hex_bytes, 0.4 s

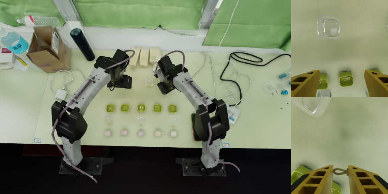R 103 835 332, -6 99 11, 84 -1 55, 20. L -138 788 336, 5 99 11, 100 -4 -8, 63. Camera 903, -1 95 32, 100 1 0

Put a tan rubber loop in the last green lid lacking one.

68859C7B082D8146CCD989BC77090E7EC89E86544C
